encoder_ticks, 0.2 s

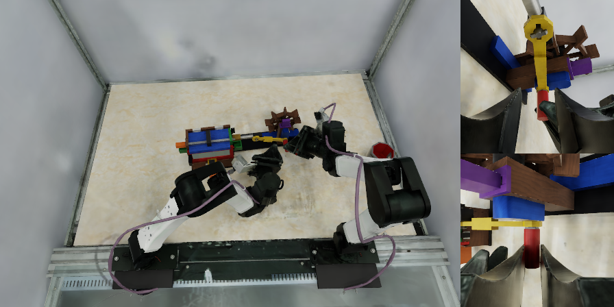R joints 7 86 32 20 -24 32, 354 -175 76, 71 50 -50, 7 -76 -65, 16. L joints -68 134 65 65 -69 -74, 334 -110 82, 100 2 -2, 3 -34 94, 36. Camera -194 7 963, 51 2 -86, -2 -100 -4
2129,3032,2414,2280,1776,2415,16,1280,3577,2788,2792,1268,1211,36

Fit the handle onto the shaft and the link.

2134,3028,2410,2282,1780,2419,1,1265,3544,2762,2803,1242,1205,36
